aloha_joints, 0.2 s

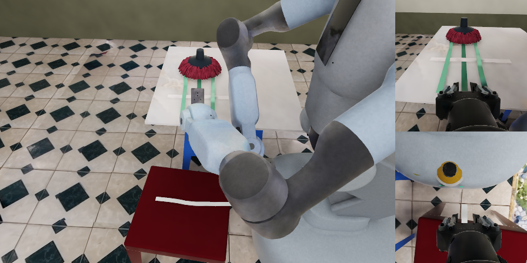R joints 0 83 -92 85 -32 -4 -56, 251 44 -199, 0 0 -100, -5 100 0, 40. L joints 0 -67 65 -85 -49 17 18, 410 -207 9, 4 -79 -61, -100 -5 0, 32. Camera 367 585 692, 4 -71 -70, -100 -6 0
[0.001, -1.178, 1.134, -1.480, -0.864, 0.299, 0.315, 0.31, -0.003, 1.442, -1.599, 1.487, -0.566, -0.071, -0.971, 0.39]

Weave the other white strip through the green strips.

[0.003, -1.181, 1.137, -1.473, -0.863, 0.300, 0.317, 0.31, -0.028, 1.435, -1.578, 1.476, -0.598, -0.056, -0.982, 0.39]
